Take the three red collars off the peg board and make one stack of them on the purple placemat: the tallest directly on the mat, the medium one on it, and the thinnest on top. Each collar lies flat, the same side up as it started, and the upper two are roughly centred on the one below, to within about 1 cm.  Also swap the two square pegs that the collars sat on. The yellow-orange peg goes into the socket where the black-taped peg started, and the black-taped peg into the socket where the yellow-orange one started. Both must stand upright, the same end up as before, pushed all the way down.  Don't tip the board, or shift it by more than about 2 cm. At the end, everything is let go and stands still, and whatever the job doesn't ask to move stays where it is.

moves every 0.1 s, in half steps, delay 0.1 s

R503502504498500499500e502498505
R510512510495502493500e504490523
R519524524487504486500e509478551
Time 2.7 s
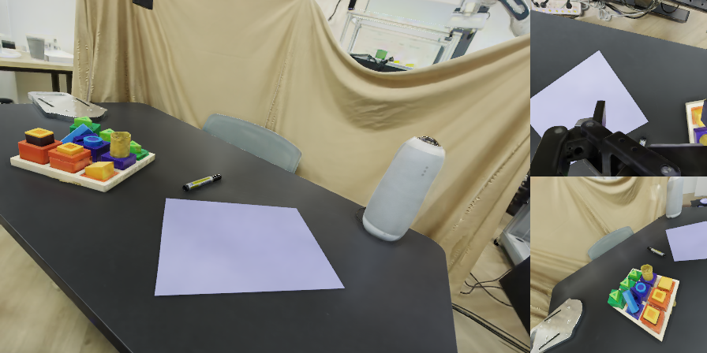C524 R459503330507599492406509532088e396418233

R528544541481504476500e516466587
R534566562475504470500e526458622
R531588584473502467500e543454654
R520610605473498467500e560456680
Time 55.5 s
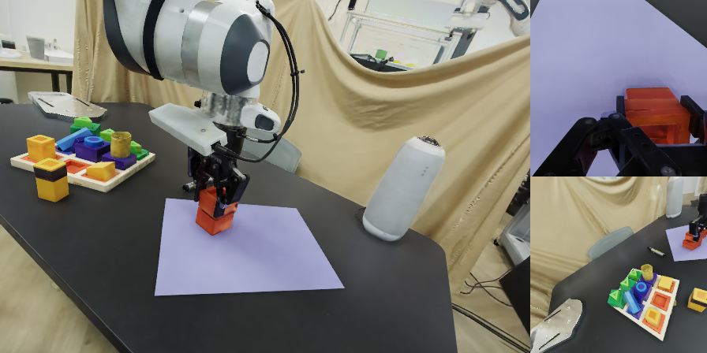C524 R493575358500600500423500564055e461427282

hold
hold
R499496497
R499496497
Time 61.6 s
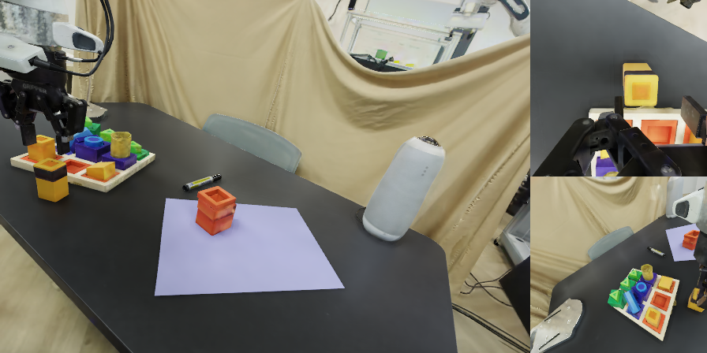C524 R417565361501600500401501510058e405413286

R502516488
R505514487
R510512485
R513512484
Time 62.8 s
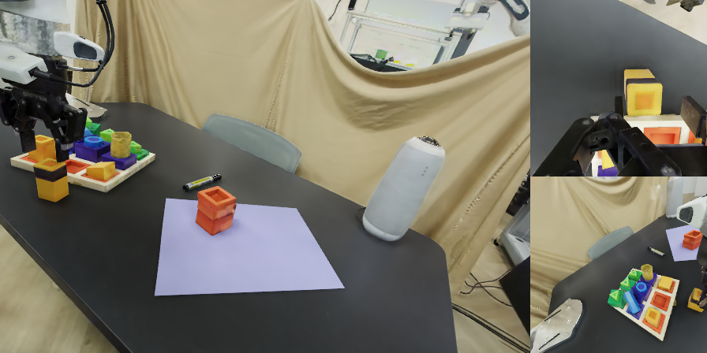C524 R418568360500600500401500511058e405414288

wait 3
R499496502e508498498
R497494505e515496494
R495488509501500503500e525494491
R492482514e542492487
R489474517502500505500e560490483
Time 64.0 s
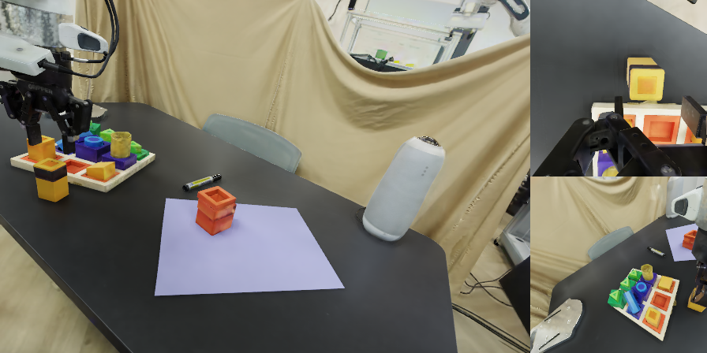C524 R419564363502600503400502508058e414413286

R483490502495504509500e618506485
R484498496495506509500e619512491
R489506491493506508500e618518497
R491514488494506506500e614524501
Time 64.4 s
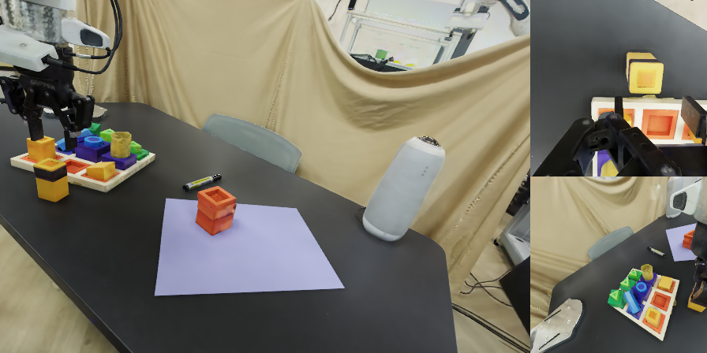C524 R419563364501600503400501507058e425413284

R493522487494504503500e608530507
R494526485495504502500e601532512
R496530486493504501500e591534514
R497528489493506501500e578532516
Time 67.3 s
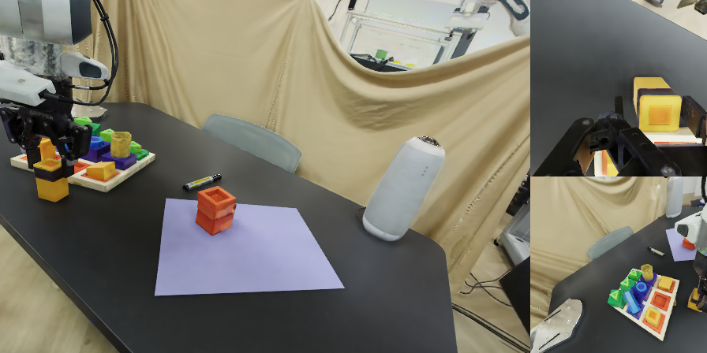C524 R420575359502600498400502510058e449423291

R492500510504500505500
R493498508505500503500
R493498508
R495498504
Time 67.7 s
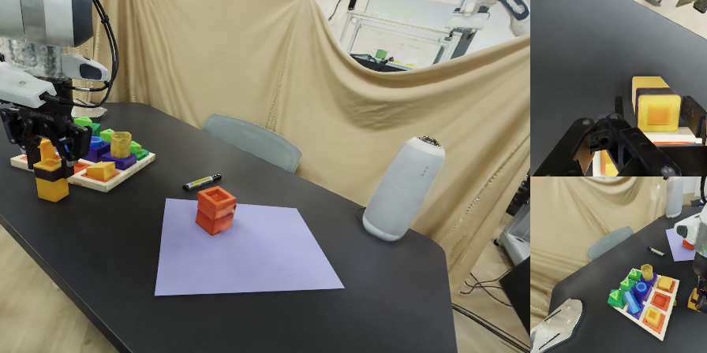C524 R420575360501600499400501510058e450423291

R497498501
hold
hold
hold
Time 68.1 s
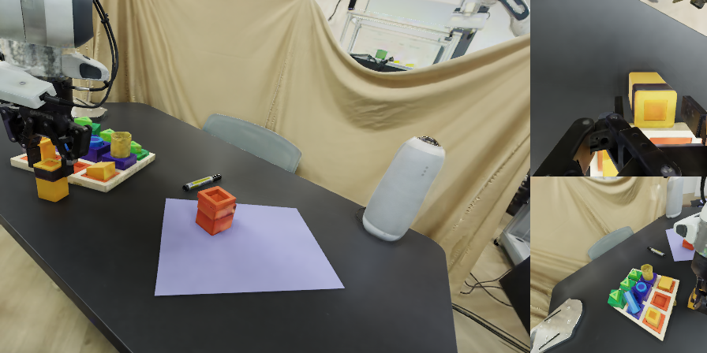C524 R419575361500600500400500510058e450423292

R500500496
R502500497
hold
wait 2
R503498499500500500460
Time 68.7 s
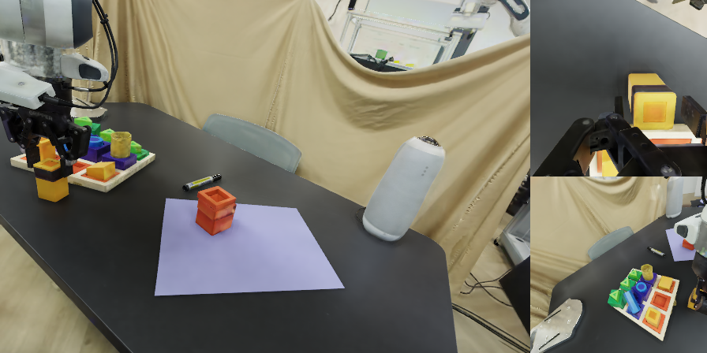C524 R419575360500600500400500510058e450423292

R503498499500500500460
R503498499500500500460
R503498499500500500460
R501500498500500500465
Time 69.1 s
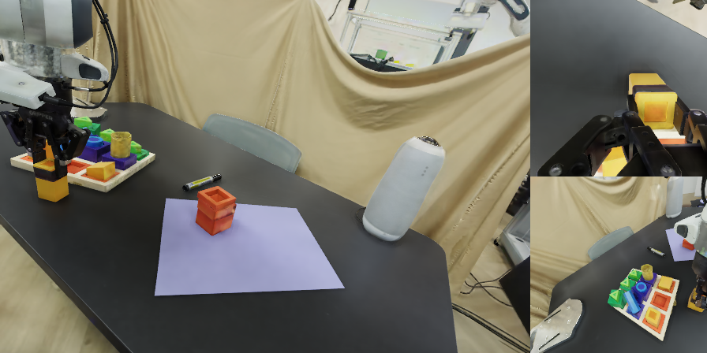C524 R419575360500600500400500510035e450423291

R501500498500500500466
R500500500500500500466
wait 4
R501474498503500502490
R499448497507502504490
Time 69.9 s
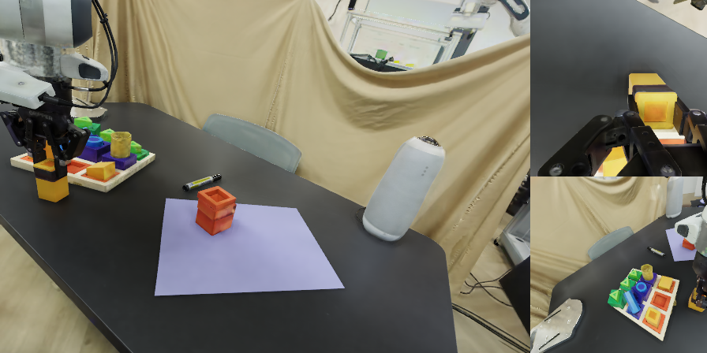C524 R419575360500600500400500510035e449422290

R496414511512502507490
R495394525517500507490
R492422548517498507490
R485454567516498509490
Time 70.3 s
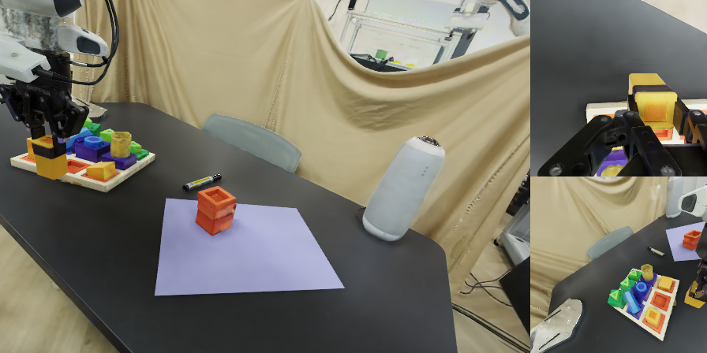C524 R418562364496600509401495513035e447419282

R476480585515498510490
R478488577510498506490
R480504578509498505490
R484516574508498502490
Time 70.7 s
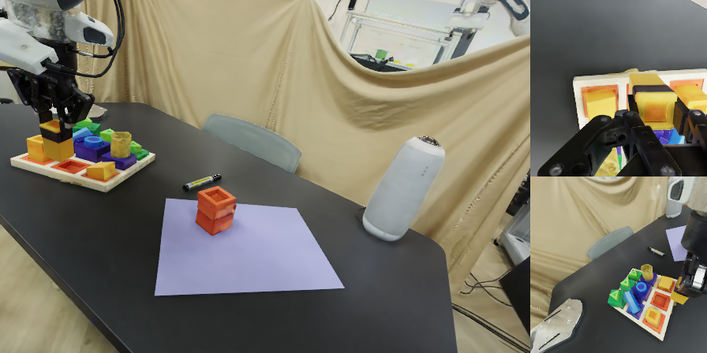C524 R415560372492599515401490513035e446419283

R487524568507498504490
R488524562505500503490
R491526545
R490528531
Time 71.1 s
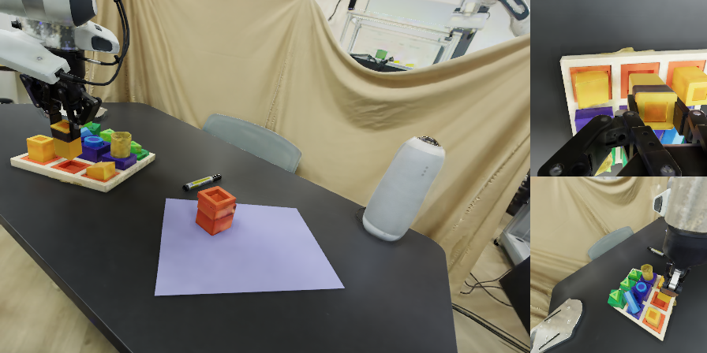C524 R414563380492598518401489512035e445420291

R491530520
R491530516
R490528513
R490522513
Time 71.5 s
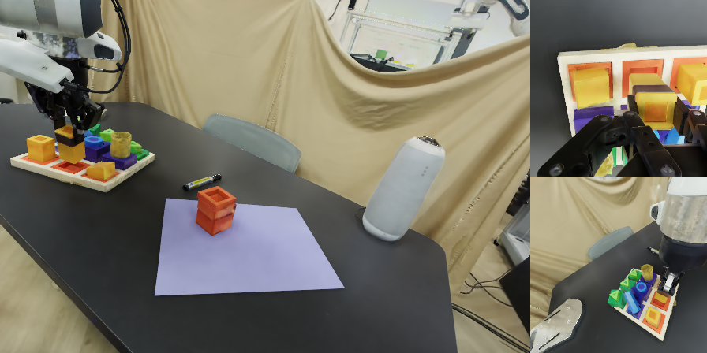C524 R415566382492598519401489512035e445422295

R490522513
R490524513
R490522513
R489518512
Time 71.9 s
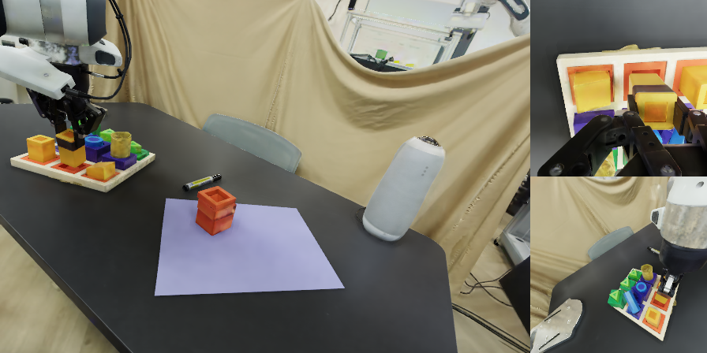C524 R415569382492598519401489512035e446424297

R489514512
R490512513
R490510513
R492510510
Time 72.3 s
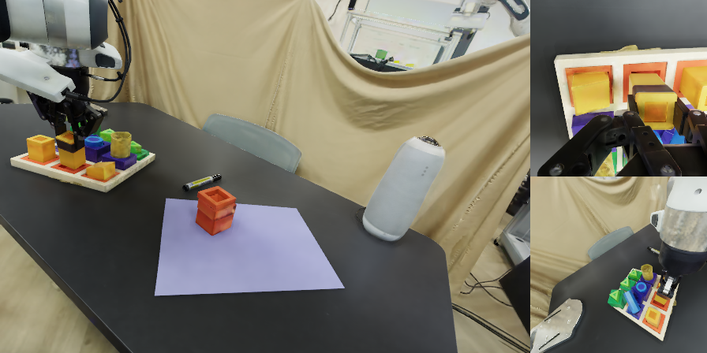C524 R414570382491598519401489512035e447425298

R494508506
R499506502
hold
hold
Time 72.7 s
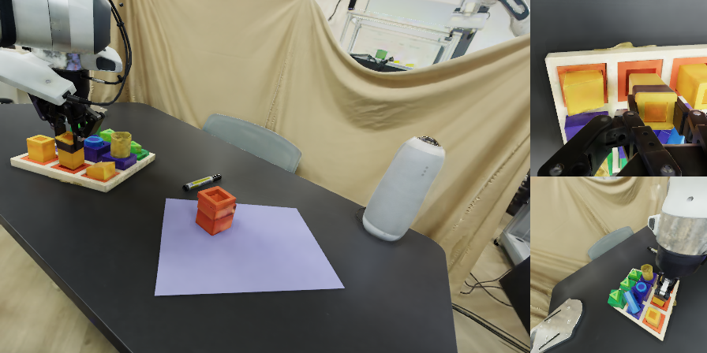C524 R413571383489598519402487512035e448426299

R504498497
R504498497
hold
hold
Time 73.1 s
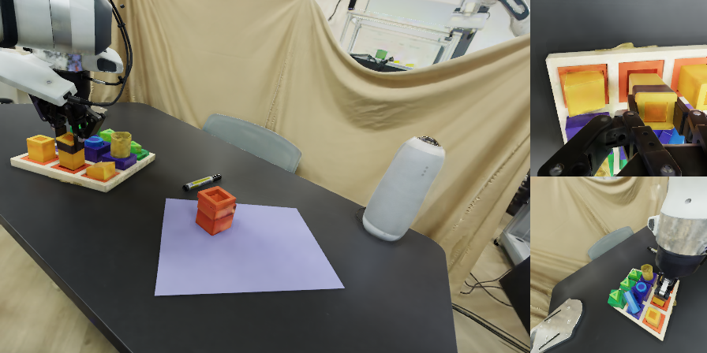C524 R413571383489598518402487512035e449426299

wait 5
R503496499
hold
hold
hold
hold
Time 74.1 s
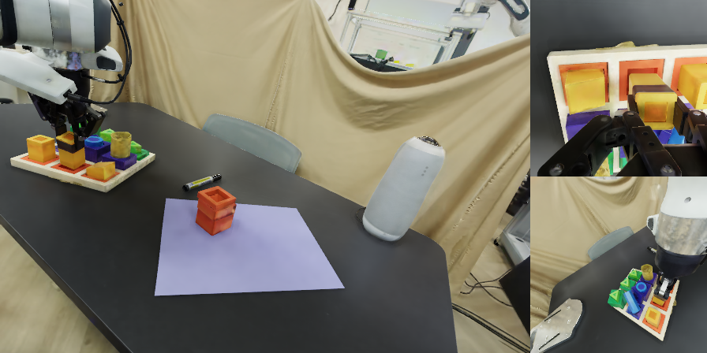C524 R414570384490598518401488512035e448426299

hold
R499502497
R499502493
R501500489
R501502489
R500502491
R500504496
R503506499
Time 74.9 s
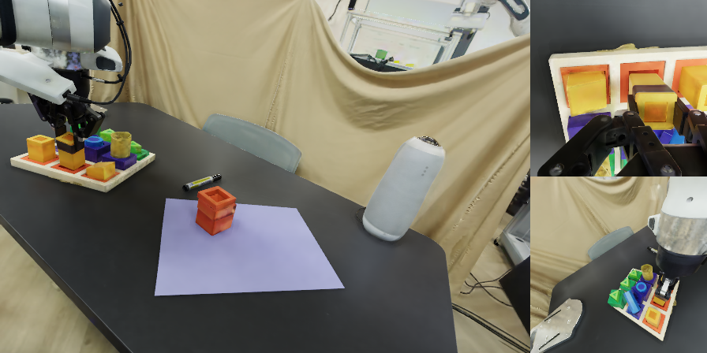C524 R414571383491598518401488512035e448426299

R503510502
R505514507499500502490
R505514507
R502520508
R502526508
R501524510
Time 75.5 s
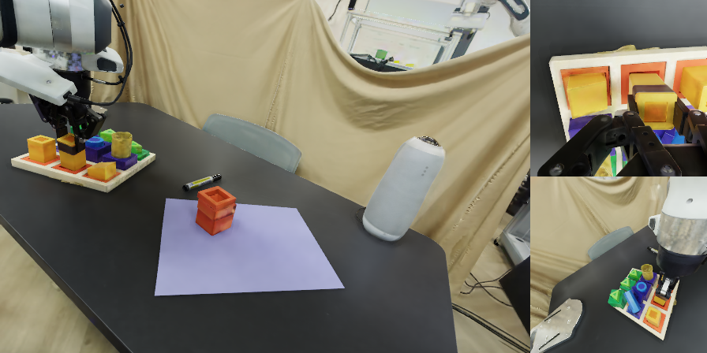C524 R414571383491598518401489513035e448426299

R500526509
R500528509
R500528509
R498530508
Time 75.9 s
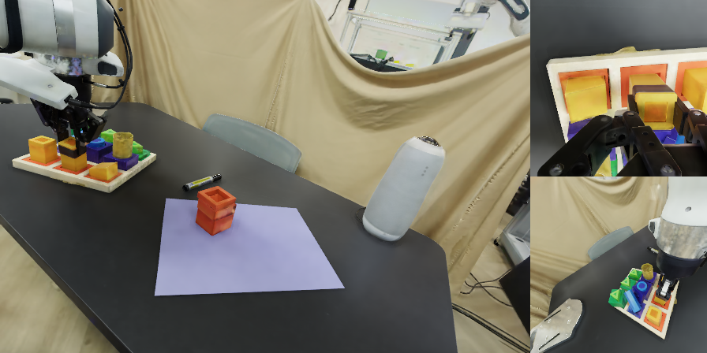C524 R415573383492598518401489513035e448427301

R498534508
R500500500500500500490
R500500500
hold
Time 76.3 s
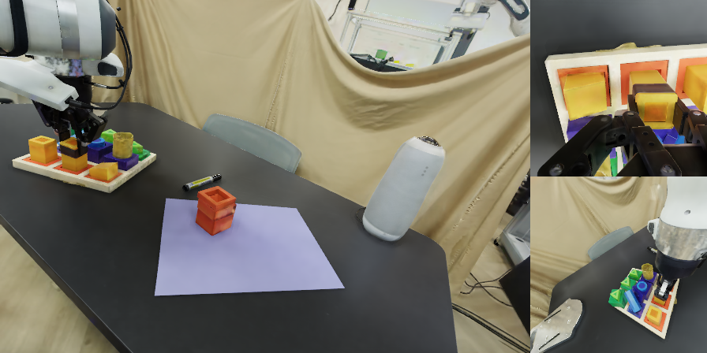C524 R415573384492598518401490513035e448427302

hold
hold
hold
R500500500500500500522
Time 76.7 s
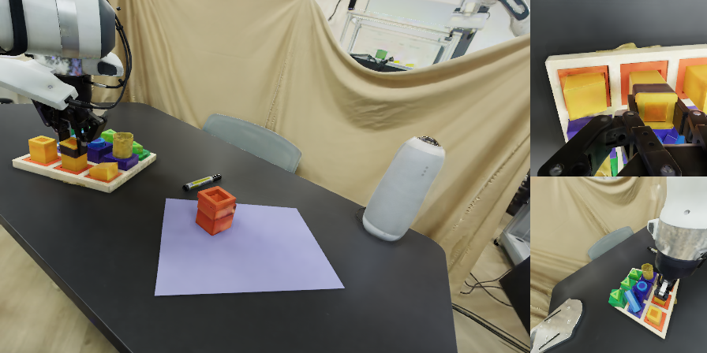C524 R415573384493598518401490514035e448427301

R500502500500498500522
R500502500500498500522
R500502500500498500515
R500502500500498500506
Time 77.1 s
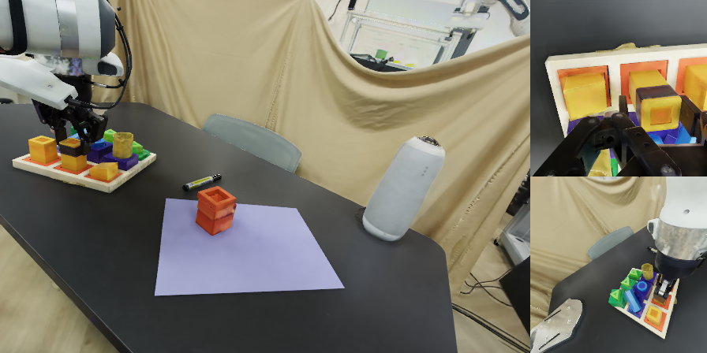C524 R415573384493598518401490514054e448427301

hold
hold
hold
hold
hold
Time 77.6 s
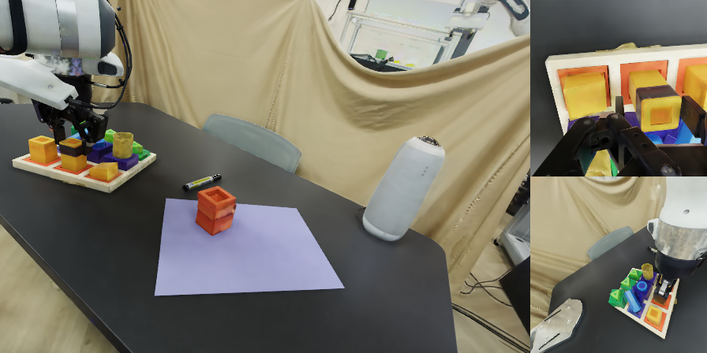C524 R415573384493598518401490513057e448427301

hold
hold
R499484497
R500466496
R497434496497500498500
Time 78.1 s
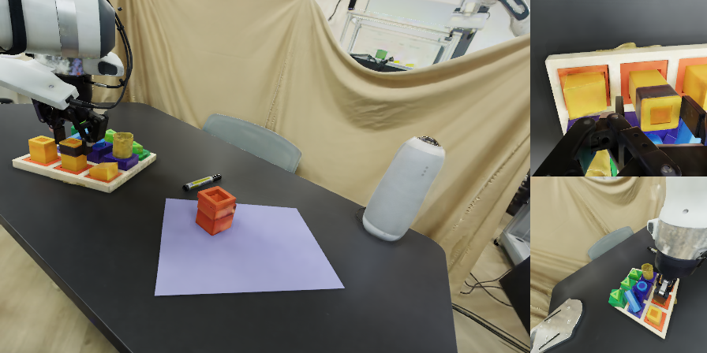C524 R415573384492598518401490513057e448426300

R501410494494498494500
R500398500483496489500
R501396507475492484500
R498410512473492483500
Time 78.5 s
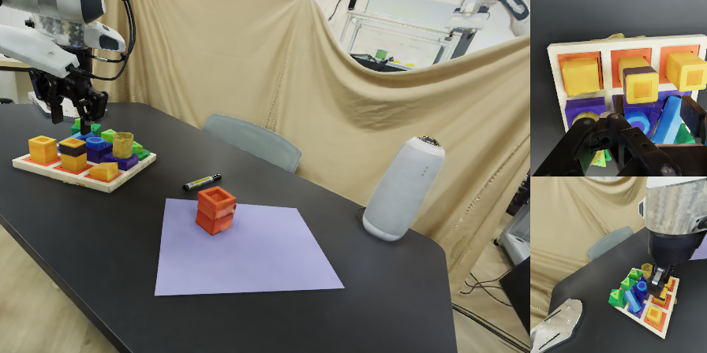C524 R413561385492599512401491512057e446422294

R496420523476492485500
R500446521487496490500
R506468515493498496500
R507484508
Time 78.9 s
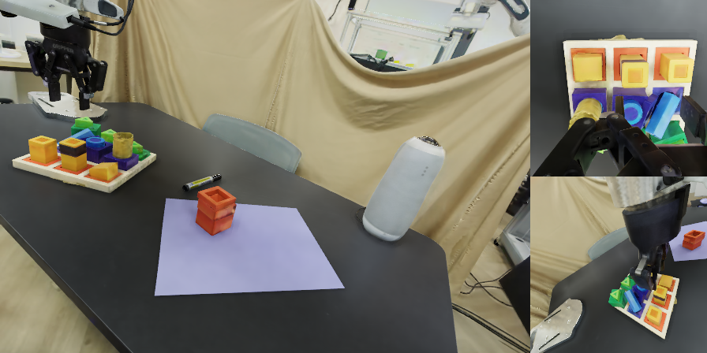C524 R412550387499600501400499509057e443420291

R504492505
R503492506
R502492508
R501492507
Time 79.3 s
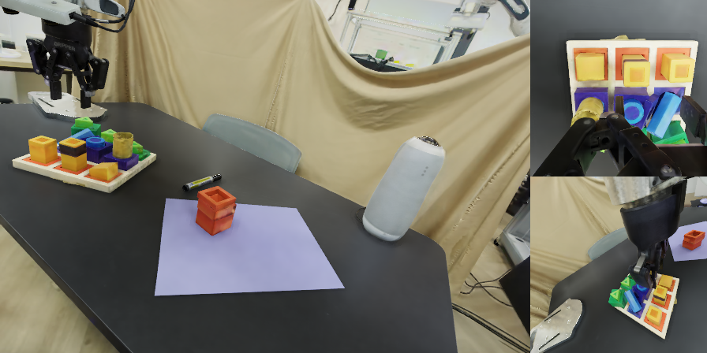C524 R413550387500600500400500509057e443420291

R499494506
R498496503
hold
hold
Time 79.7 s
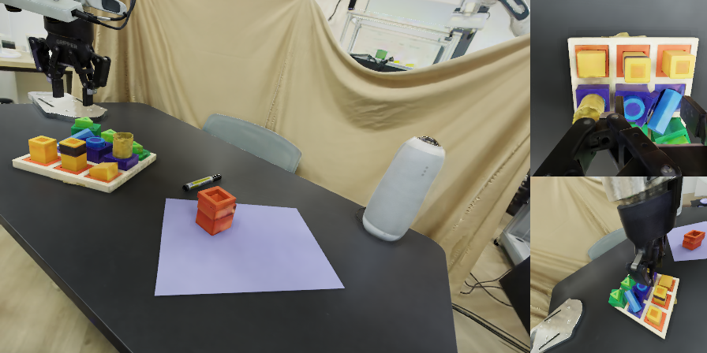C524 R413549387500600500400500509057e443420291

hold
hold
hold
hold
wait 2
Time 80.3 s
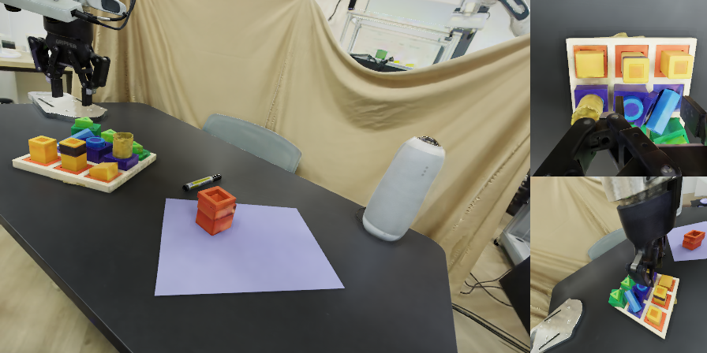C524 R413549387499600500400499509057e443420291

hold
hold
hold
hold
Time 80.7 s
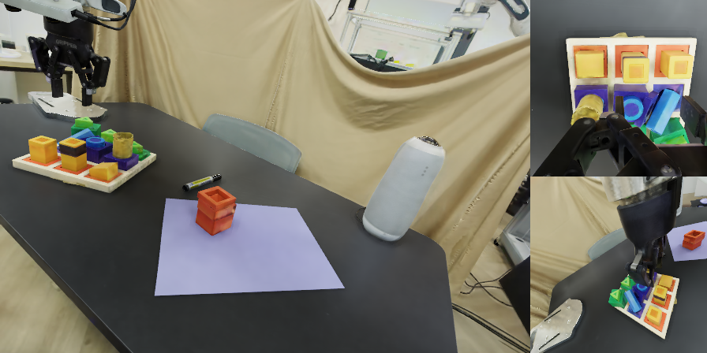C524 R413549387499600500400499509057e443420291

hold
hold
hold
hold
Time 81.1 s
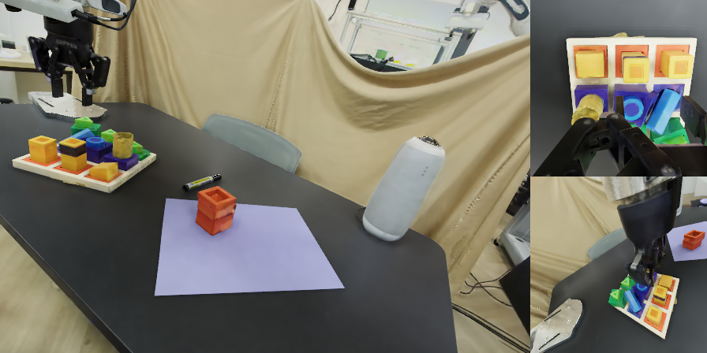C524 R413549387499600500400499509057e443420291

done
